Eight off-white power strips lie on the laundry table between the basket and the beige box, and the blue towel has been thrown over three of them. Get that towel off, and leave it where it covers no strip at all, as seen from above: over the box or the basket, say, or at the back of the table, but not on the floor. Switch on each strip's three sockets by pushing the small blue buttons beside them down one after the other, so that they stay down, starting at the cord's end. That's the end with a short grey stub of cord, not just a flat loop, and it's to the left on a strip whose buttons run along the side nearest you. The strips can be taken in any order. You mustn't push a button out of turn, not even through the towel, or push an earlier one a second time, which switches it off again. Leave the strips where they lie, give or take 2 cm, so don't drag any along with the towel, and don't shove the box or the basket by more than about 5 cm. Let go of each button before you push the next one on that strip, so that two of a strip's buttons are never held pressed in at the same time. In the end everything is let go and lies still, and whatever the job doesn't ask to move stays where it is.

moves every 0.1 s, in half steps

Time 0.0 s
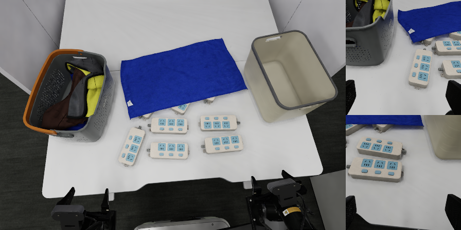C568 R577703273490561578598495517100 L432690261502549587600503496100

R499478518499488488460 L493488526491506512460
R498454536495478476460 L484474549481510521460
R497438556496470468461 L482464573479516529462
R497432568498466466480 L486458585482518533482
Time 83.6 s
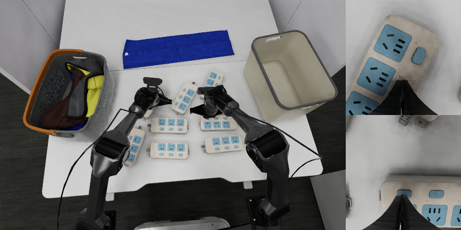C568 R534741342498600502600502502000 L476746364505593537599500488000

R505552484486500491500 L507418514514500495500
R505546486488500493500 L507420516516500495500
R504530490492500496500 L507424518516500495500
R502518494 L507426526518500493500
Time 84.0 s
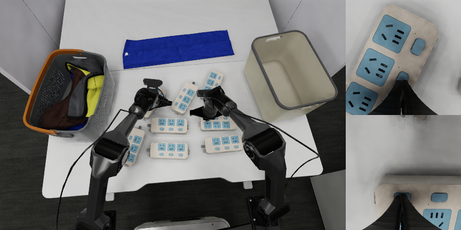C568 R535745341500600499600500502000 L476746362504594534599500488000

R502518494 L506424530518500493500
R502518494 L506424530518500493500
R502518494 L512414541522500493500
R502516494 L518412547520500493500
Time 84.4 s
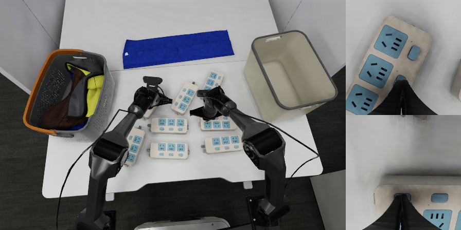C568 R535745341500600498600500502000 L477741364506592538599499488000

R502514494 L520434549516500495500
R502512494 L520460543508500498500
R502512496 L522486537
R502512496 L520502531
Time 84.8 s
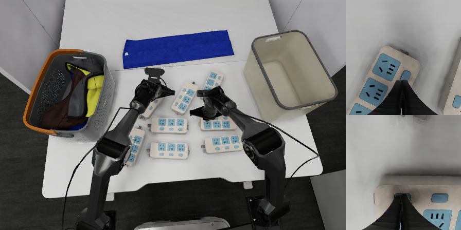C568 R535746341500600498600500502000 L480736371507590542599498488000

R502510496 L515500521
R502510496 L511502517500502500500
R502510496 L507502514
R502510496 L507504514500500500500
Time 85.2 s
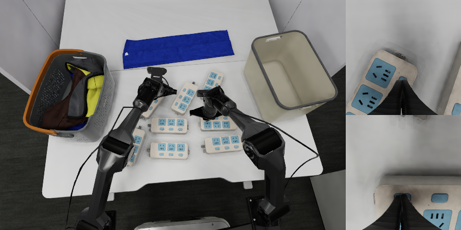C568 R535746341500600498600500502000 L482738373507591540599498488000

R502510496 L505506510
R502510496 L504506508500500502500
R502510496 L502504506
R502510496 L502502506
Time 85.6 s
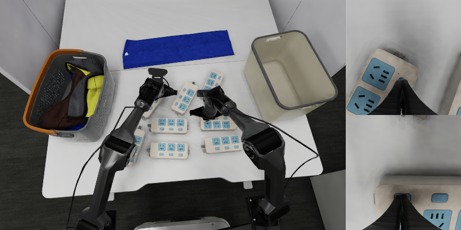C568 R535746341500600498600500502000 L482741373506592538599499488000

R502510496 L502496506
R502510496 L502494506
R502510496 L502492508
R502510496 L501490510
